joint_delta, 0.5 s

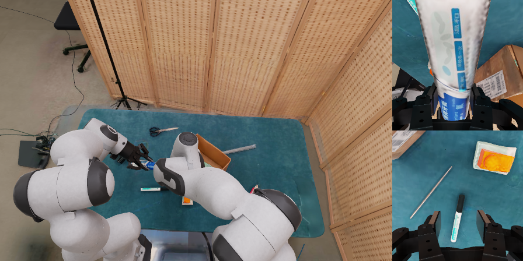R joints 1 -16 41 -154 34 144 46, 310 33 171, -2 19 -98, -98 -21 -2, 43. L joints 25 -3 -15 -147 -45 111 -78, 357 167 175, -22 -69 -69, 95 -30 0, 35. Camera -127 -47 1245, 54 -1 -84, 2 -100 2

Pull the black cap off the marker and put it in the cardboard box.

R496600567487497630639499 L500500500500500500500465
